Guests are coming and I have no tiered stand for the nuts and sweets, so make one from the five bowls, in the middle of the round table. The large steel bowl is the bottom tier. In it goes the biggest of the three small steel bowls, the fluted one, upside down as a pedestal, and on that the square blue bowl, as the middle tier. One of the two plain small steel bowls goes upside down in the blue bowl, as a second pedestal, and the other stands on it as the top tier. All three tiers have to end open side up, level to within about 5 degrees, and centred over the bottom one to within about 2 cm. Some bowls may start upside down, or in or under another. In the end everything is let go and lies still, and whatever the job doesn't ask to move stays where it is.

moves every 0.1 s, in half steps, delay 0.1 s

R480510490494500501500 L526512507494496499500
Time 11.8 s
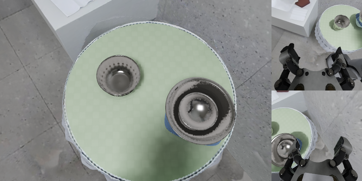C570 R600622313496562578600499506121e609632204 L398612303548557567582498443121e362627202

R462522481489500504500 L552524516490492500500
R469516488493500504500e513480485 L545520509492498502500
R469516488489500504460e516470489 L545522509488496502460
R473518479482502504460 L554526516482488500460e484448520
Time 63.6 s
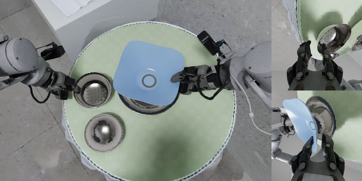C570 R526642311434572520569569479027e601597227 L447667312532595502595468506032e388567254

R537458491 L509516502500502500468
R541454490 L505504503500500502468
R529468494 L503498504500500502480
R515488501 L498480502
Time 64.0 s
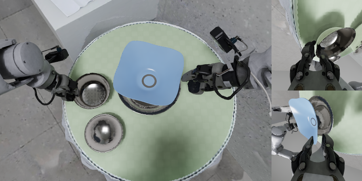C570 R532635309434572520569569479028e603594224 L448671312531595501595469506004e389568255

R504500501 L496466501
L497470505
L496476503
L494476501
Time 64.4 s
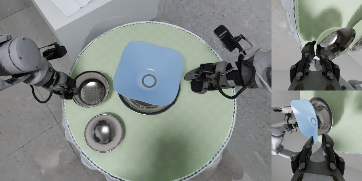C570 R533634309434572520569569479028e604593223 L448666312531595501595469506004e389567254

L494474501
L496480501
L498484500
L498486500
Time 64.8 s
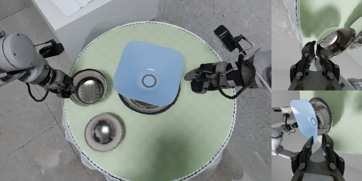C570 R533634309434572520569569479028e604593223 L447662312531595501595469506004e388565252

L496486501e491502494
L496486501e491502494
L500486502
L502490502
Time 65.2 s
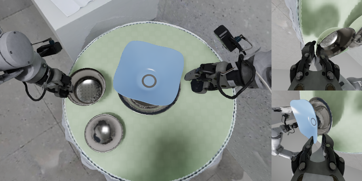C570 R533634309434572520569569479028e604593223 L446660312531595501595469506004e387565251

L503492504
L502494502
L502496502
L500496502
L500496502
L502496502
hold
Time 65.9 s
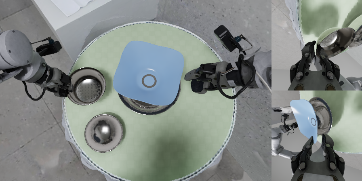C570 R533634309434572520569569479028e604593223 L446659312531595501595469506004e387565251

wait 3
R496486503 L508474500502498489497
R495470503499500504500 L516446499502496479497
R491460506498500511540 L522436500504494469497
R489458508499500515540 L527440501505492464497
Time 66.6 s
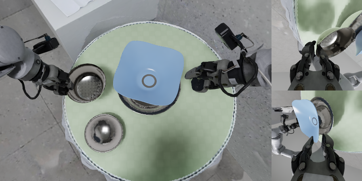C570 R533631310433571519568570478034e603593224 L449653312540592503591460507004e383566248

R488460511497500517540 L530446498503492463497
R486460511498500519540 L535446499505492462497
R486462511498500519529 L536448499505492462497
R484462509498500519514 L538450498504492460497
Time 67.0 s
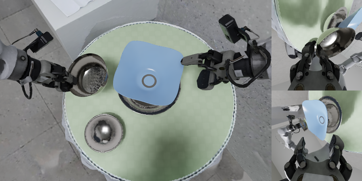C570 R531623311425563518559577477092e602593225 L455641311562578508577437511004e375571242

R484462509496500519500 L540452498504492460497
R482462510496500519500 L540456498503492463497
R482462512498500519500 L544460495503492463497
R480462512498500519500 L544460495503492463497
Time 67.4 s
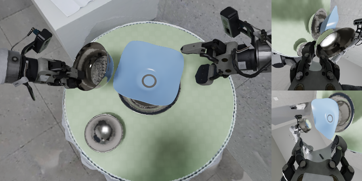C570 R528615313417553517548584474099e600594228 L464631311581558514556418512004e370578238

R480464510496500519500 L546464495501492463497
R480464510496500519500 L548466494503492463497
R478466511496500521500 L550468494503492463497
R475466509496500521500 L549470492501494463497
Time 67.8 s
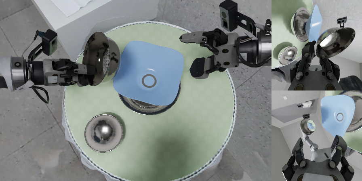C570 R524608315411542515537589472099e598595230 L474622311592533520531406512004e368582237

R475470507498500519500 L550474494501494465497
R475468507497500517500 L552478494501494465497
R475472505497500517500 L553478491501494465497
R475476505497500517500 L553482491499494465497
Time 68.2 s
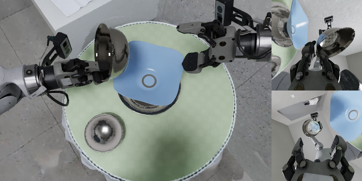C570 R519602317406530515525592470099e597597232 L483614311596506526504401510004e369584241

R484488501498498509500 L535494493498496480497
R484490499499498506500 L531500494499498484497
R484488501500500508500 L532490496502496479497
R484490499498500509500 L535496493500496482497
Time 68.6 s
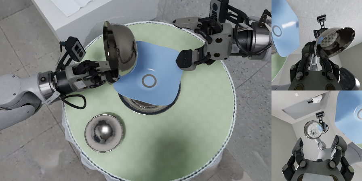C570 R516599318404524514518593468099e595598233 L491610310595489529486401509004e373584247

R487494496 L524500495500498488497
R489494496499500504500 L520500496500500490497
R489494496499500506500 L518500498500498490497
R489496496 L518502498498498492497e509520516
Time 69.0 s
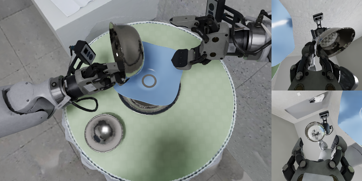C570 R514598317403520514515593467099e595599233 L495609309593479530476403508004e377585252

R493498497 L514502499498498492497e506522511
R493496497501498504500 L510498500500498492497
R493496497e498514502 L510502500501498494497
R493496497499500504500 L512500500501498494497
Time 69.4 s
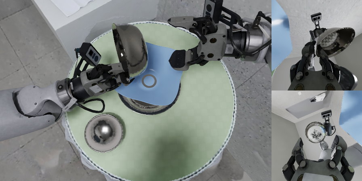C570 R513598317403518514513594467099e595600233 L498608309591474532470405508004e379588255

R491494498 L512500500499498494497
R493498497 L508502500e503514505
L504502501e498514500
L498502502
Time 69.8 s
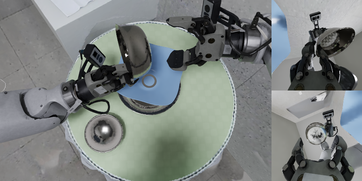C570 R512597317402517514512594467099e595602234 L500608308590471532467406508004e381589256

L496502503
L496502503
L498502502
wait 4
R484496493
R473494489
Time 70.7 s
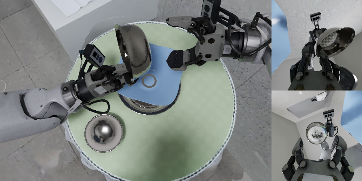C570 R511597317402517514511594467099e595602234 L500608309590471532467406508004e380590256

R475494487500500502500
R480498492
R482500491
R482500493
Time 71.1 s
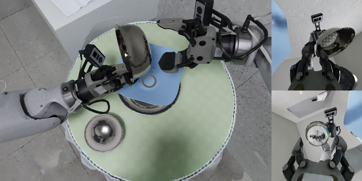C570 R506596315402516515510594467099e595603233 L500608309590471532467406508004e380590256

R487500495
R487500495
R484500493
R484500493
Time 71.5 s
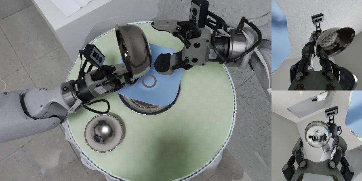C570 R504596314402516515510594467099e595603233 L500608309590471532467406508004e380590256

R489500496
R495500497500498500460
R498500500500498500460
R500500502500500500460
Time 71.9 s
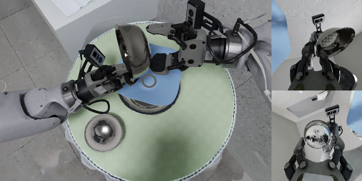C570 R502596313402516514510594467078e595604234 L500608309590471532467406508004e380590256

R500502502500502500460
R500502500500500500460
R500502498500500500460
hold
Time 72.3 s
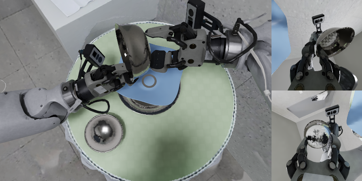C570 R502596313402516514510594467068e595604234 L500608309590471533467406507004e380590256

hold
hold
hold
L500500500500500500529
L500500500500500500529
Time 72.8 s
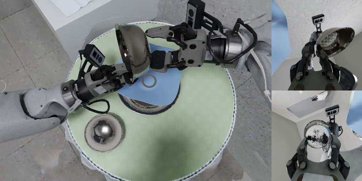C570 R502596313402516514510594467068e595604233 L500609309590471533467406508007e380590256

L500500500500500500523
L500500500500500500506
hold
hold
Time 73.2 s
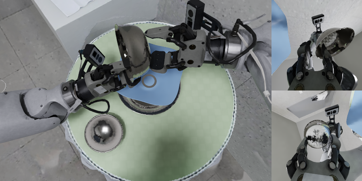C570 R502596313402516514510594467068e595604233 L500608309590471533467406507032e380590256

hold
R505498503 L482506493
R509496504 L463512487
R514498507 L452518483
R516502507 L452518483
R518514511502498491490 L451518481501502506500
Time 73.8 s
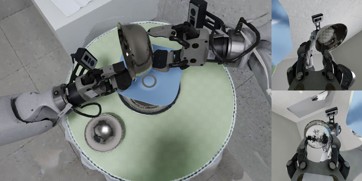C570 R504596314402516514510594467068e595603234 L493610306590471532467406507032e375592251

R519522513507498484490 L451520481502506512500
R513524512511498475490 L452522483506508519500
R507524507516496470490 L454526485507510525500
R505520505518494468490 L454528487507512527500
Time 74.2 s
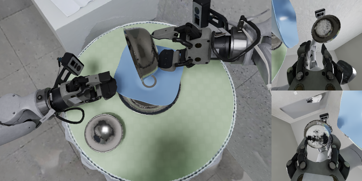C570 R507601315405528514523593473068e594600234 L484615302594480526478403506032e368593242

R503522505518494466490 L455532489507512527500
R501522506516496466490 L457534490509510527500
R499522504516496466490 L459534490509510527500
R498524502518494466490 L461536489507512527500
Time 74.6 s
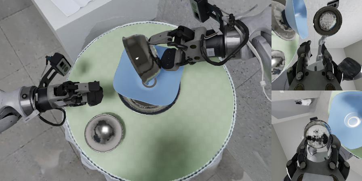C570 R508607317414548515546587484068e591593236 L476622298599498516498400502032e364594234

R496522501518494466490 L463538489507512527500
R496524499517494464490 L463538489508512529500
R496524501517494464490 L463540489508512529500
R496524501516494466490e483478506 L465538491507512527500
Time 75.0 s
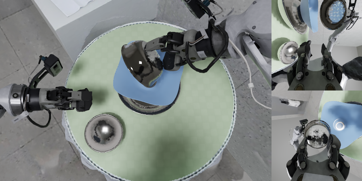C570 R508612317427566519567574496068e589587236 L469631295598518507519402496032e362595230

R496524501516494466490e483482506 L467538490507512527500
R494522499516492466490 L469540490509512527500
R491522498518492466490 L469540488509512527500
R494524499517494464490 L471542487508512529500
